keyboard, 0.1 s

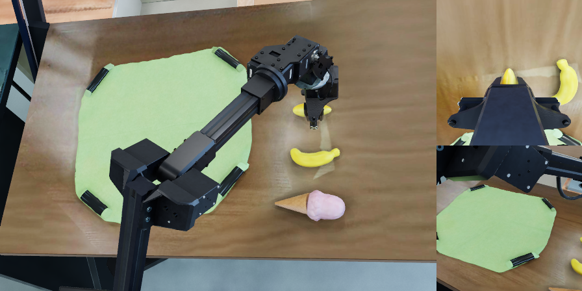R 4 711 389, 0 100 1, -9 1 -100, 21. Camera 730, -19 89 42, 98 21 0

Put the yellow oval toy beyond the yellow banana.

> r2 i1 x4
